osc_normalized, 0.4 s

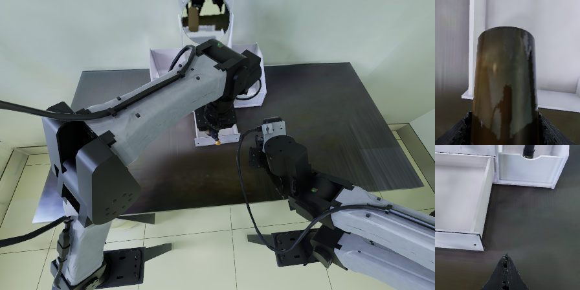R 291 -159 107, 85 8 -52, 11 -99 1, 0. L 339 -25 118, 19 11 -98, 12 -99 -9, 44. Camera 55 1 568, 44 -8 -90, -9 -99 4

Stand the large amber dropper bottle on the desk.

[0.000, 0.242, -0.210, -0.026, 0.034, 0.031, 1.00, -0.045, 0.120, 0.015, -0.154, 0.183, 0.167, 0.21]
